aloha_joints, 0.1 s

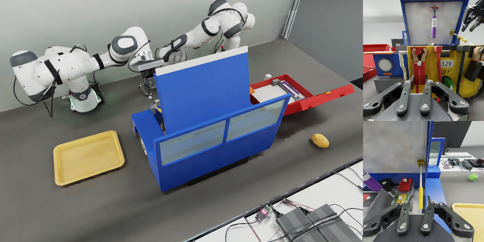R joints -43 76 108 -141 -116 81 96, 475 -193 306, 75 1 -66, 1 -100 0, 42. L joints -33 56 -53 -132 119 58 -157, 287 73 113, 100 0 -7, 1 -100 1, 31. Camera 1335 -459 1077, -64 29 -71, 41 91 0
[-0.573, 0.983, -0.924, -2.303, 2.074, 1.019, -2.743, 0.36, -0.747, 1.334, 1.876, -2.462, -2.021, 1.409, 1.679, 0.49]

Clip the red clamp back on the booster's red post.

[-0.566, 0.983, -0.927, -2.311, 2.074, 1.009, -2.747, 0.00, -0.747, 1.334, 1.876, -2.462, -2.021, 1.409, 1.679, 0.50]
